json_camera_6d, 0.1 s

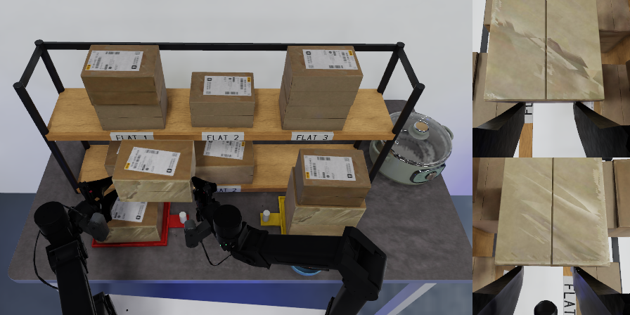R -106 75 983, -52 -64 57, 2 -67 -74, 51. L -318 73 979, 52 -62 59, -1 68 73, 48. Camera 1084, 2 -61 -79
{"right": {"position": [-0.106, 0.075, 0.983], "rotation": [-0.853, 0.379, -0.360, 0.015, -0.671, -0.741], "gripper": 0.051}, "left": {"position": [-0.318, 0.073, 0.979], "rotation": [0.856, 0.386, -0.343, -0.014, 0.681, 0.732], "gripper": 0.048}}

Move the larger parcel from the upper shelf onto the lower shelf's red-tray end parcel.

{"right": {"position": [-0.151, 0.101, 0.989], "rotation": [-0.770, 0.458, -0.444, 0.040, -0.660, -0.750], "gripper": 0.050}, "left": {"position": [-0.308, 0.099, 0.989], "rotation": [0.752, 0.512, -0.416, -0.028, 0.655, 0.755], "gripper": 0.049}}
